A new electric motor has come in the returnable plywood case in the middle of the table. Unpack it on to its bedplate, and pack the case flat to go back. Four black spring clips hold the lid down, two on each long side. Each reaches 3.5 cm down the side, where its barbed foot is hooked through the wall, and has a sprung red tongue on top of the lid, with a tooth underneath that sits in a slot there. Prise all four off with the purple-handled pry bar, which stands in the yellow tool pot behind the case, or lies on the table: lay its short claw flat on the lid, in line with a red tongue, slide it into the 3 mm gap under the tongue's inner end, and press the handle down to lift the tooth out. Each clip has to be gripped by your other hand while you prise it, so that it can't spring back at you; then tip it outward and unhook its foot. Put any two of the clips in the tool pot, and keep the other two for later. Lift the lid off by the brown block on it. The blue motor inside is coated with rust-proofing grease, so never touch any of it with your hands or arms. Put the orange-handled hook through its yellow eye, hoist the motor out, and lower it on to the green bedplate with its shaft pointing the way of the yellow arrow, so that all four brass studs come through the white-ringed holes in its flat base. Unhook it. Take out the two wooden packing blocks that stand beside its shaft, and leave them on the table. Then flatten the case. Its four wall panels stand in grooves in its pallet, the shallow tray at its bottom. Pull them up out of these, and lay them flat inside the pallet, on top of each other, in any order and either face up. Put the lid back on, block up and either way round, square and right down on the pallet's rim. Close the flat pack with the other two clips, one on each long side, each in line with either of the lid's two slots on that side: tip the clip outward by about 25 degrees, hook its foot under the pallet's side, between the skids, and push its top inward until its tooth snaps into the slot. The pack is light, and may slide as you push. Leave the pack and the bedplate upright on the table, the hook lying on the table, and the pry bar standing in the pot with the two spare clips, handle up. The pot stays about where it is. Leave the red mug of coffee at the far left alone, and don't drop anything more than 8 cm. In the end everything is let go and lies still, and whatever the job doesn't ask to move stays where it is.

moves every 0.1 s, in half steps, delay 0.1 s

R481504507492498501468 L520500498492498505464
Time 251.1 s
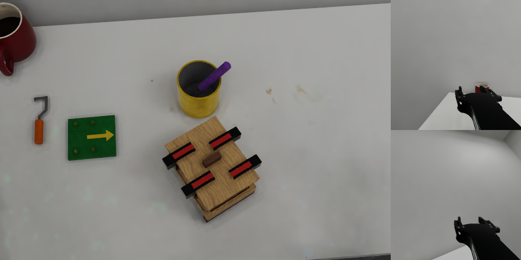C567 R597641323521469593597522486062e583615233 L397661331466500594594502534062e432613231

R465508515484496503468 L541500495485498513464
R442514523471494506479 L565500487475496516476
R425520530461494507495 L580504482462492523493
R407520533457490513500 L606500482458494521500
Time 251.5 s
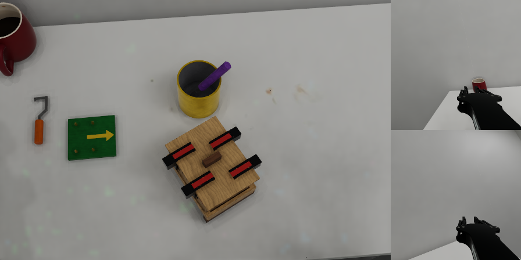C567 R584644328518488598597521484031e589612225 L410660330463511592591526533026e435614219

R407524533455490514500 L610504481456494519500e587504447
R403524536454488518500e498496478 L614504483455498512500e541502483
R401524536456488525500e482506495 L614504483451500512500
R395520536456484529500 L620502482447504512500
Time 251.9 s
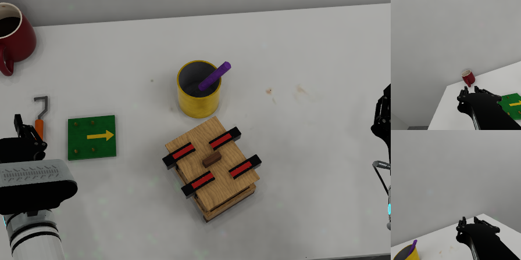C567 R568649334512519598596523484031e591610220 L428660327458530586584548524026e445615212

R391518537457482531500 L630502486445510508500e480508605
R391516537459480533500 L621496492446516502500
R395516538457476531500e546492646 L613490495448520504500
R403514536458472525500e555468661 L617490495448526498500e514470650
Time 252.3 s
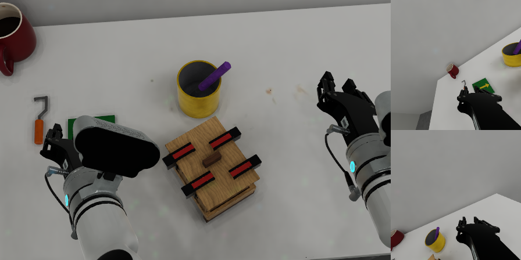C567 R544655342489553584591539487031e592611236 L454662322462564567581558491026e444614234

R409510537462470521500 L617488495448532496500
R413512535462470519500 L609488495452532492500
R419512534463468517500 L607492493453534490500e538448597
R421506536465466517500 L603492490453538488500
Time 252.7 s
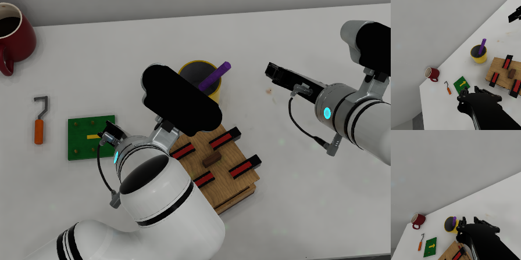C567 R525659348463571560587550495031e597600265 L476662320480587544577542453026e450607257

R427506536467470515500 L595490494455538486500
R458496529481484511500 L554494496475522492500
R466494523485490509500e472458550 L556494497475522490500e504448554
R463506515481484507500e454470544 L573498490461532485500e511426567
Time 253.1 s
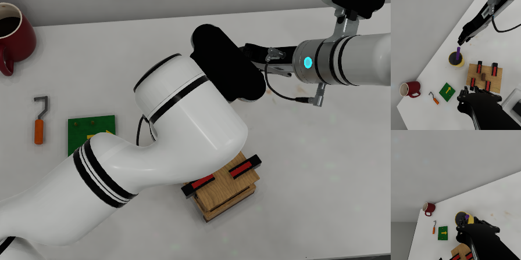C567 R514661352449577539583556500031e594588283 L491662317494597522567520428026e456597269

R475496516487492507500 L568488503469530483500
R484496501494500506500 L554490502477522486500
R498504496 L528496500487512493500
L510496505e503482510
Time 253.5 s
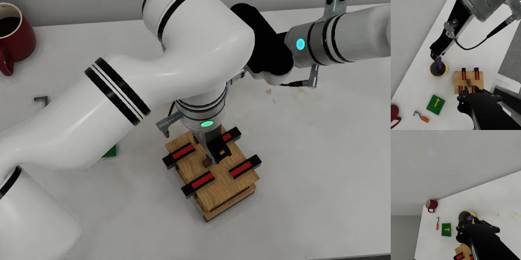C567 R510660354445577533581558500031e590585287 L502660317506600504554500416026e459587277

hold
hold
hold
hold
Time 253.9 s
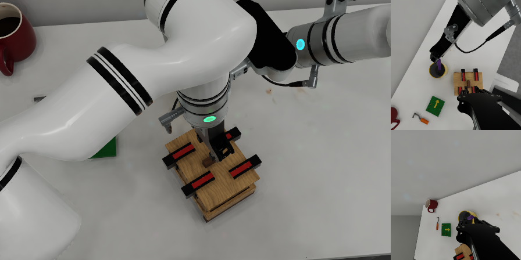C567 R510660354445577533581558500031e590585287 L502660317506600504554500416026e459586278

hold
L502518498
L504538496
L505550490
L505550492
L504544494e502500500
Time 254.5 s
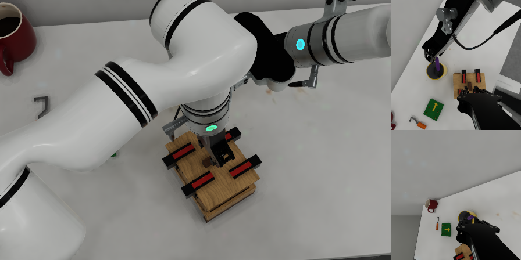C567 R510660354445577533581558500031e590585287 L503667317506600504554500416026e460587277

L504538496e500494504
R498512498512500499500 L502516502500500500474
R498524498522500498500 L500504502502500500474
R497540492534500499500 L500500500500500500486
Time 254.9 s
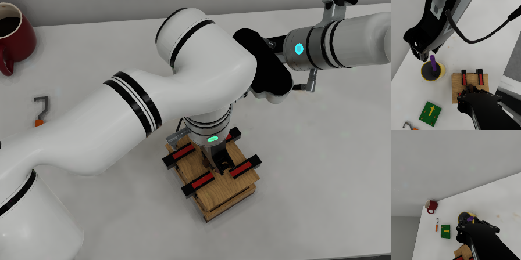C567 R510662354446575537582558503031e591587285 L504673317506600504554500416012e460587277

R496544494542500499500 L500500500500500500491e495488508
R489540493528498500500 L500500500500500500491e493486509
R480528502512500501500 L500500500500500500491
R481518515 L497500490500514500491
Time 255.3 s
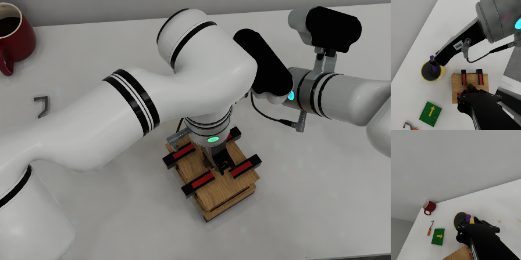C567 R509670355447565554582555515031e591597276 L504673317506600504554501416010e459586278

R481518513 L496502476500530500491
R487506509500498502475 L492502469498534500491
R494498502500498502475 L489504467498534502491e469494506
R504496504500500500486 L487506465498536502491e467492507
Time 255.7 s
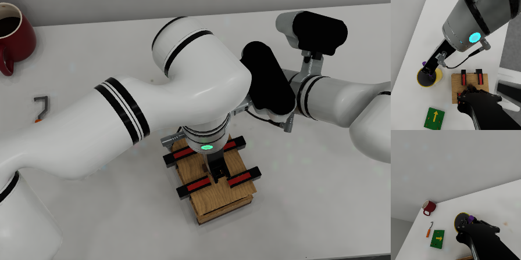C567 R507673356446565553582555516017e587598277 L503673313507600504536501407010e456588277

R502498504500502500493 L487504465496536500491
R500498502500500500493 L485506465496534502491
R500500500500500500493 L485506463498534502491
R506478502 L488506473496518502525
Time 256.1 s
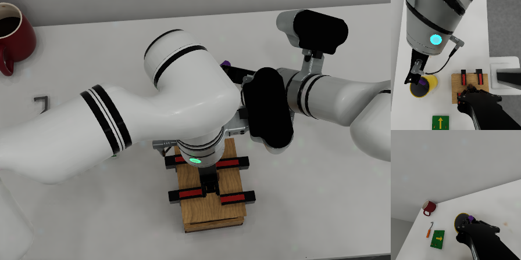C567 R507673356446565553582555515013e588598278 L503673308508600503510502400009e451587278

R506458502 L487506483496504504525
R508444503 L491506489498500504520
R512438503 L495504492e493482511
R514432503 L495486492e489474515
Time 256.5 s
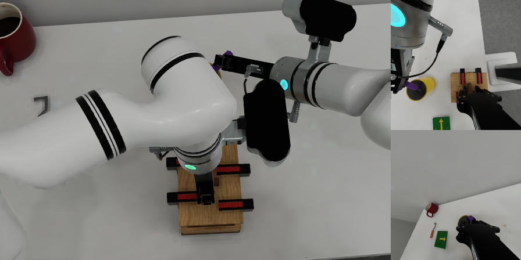C567 R508662356446565553582556515013e592595277 L502674306507600501505501400033e449587278

R514432503 L494466498
R523438484502502500490 L473470512498500494494
R533442467502504502490 L452480524499500486494
R553468434500506504490e565500441 L425502538499496482500
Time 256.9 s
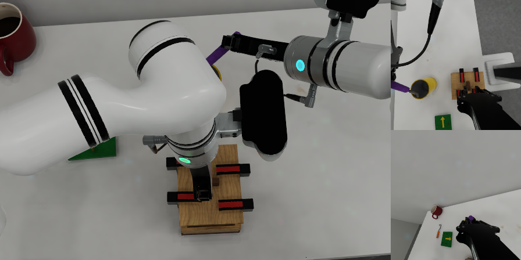C567 R511649353446564554581557514013e600592273 L498667309513599501503501400029e443584279

R563484415499510508490e571508413 L423518538500496478500
R570498405497510508490 L434522527497494484500
R568494405497510508490 L450516518497494488500
R566492405497512508490 L480508504499496492500
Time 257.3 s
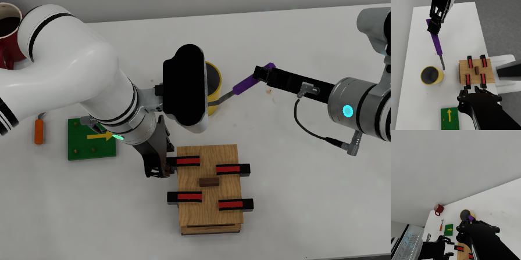C567 R523645334445561557578562509013e611594255 L486670316525597502503501400028e430586275

R562494403499512510490 L490506497
R512518425499510508490 L503504492
R464542447498506504490 L502502494
R440532473e446556472 L502502494
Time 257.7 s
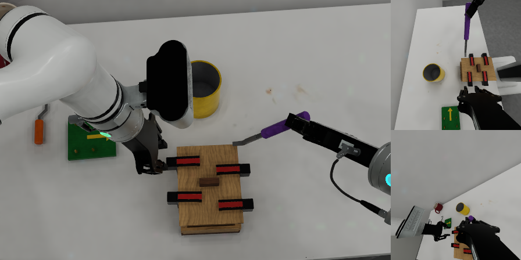C567 R527649319446559560576565504013e614597236 L484670317526597503505501400028e428586274

R450526492 L503504492
R472514502
R486502501
hold
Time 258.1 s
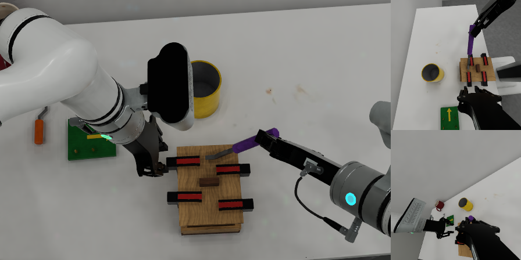C567 R520652318446558560575566503013e607603233 L484670316526596502505501400028e428586274

hold
hold
R498508500504496500490 L504512500
R496518498506490502490 L510526501
R498522496504494500490 L514534499
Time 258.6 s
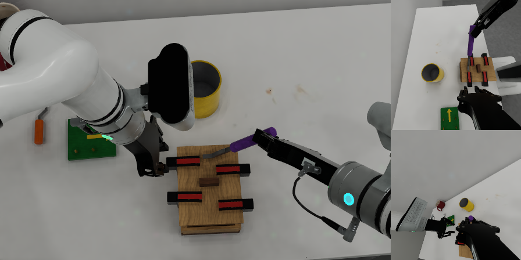C567 R519653318444557560574567506013e607603233 L485672316526596502505501400028e429586274

R500518500 L516532499
R494508498 L510520499498500500478
R498504498 L504508496498500500478
L502502498500500500487
